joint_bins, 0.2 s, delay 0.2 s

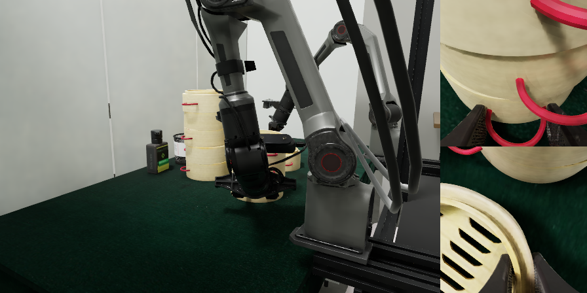R joints -16 112 -60 27 24 -52, 404 -377 44, 39 9 -91, 21 -98 -1, 14. L joints 9 118 -10 69 -61 13, 197 156 32, 33 -76 -56, -91 -41 1, 43. Camera -106 773 289, 53 -82 -22, -84 -54 0

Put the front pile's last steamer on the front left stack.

129 118 128 120 137 138 0 127 127 129 125 130 130 0
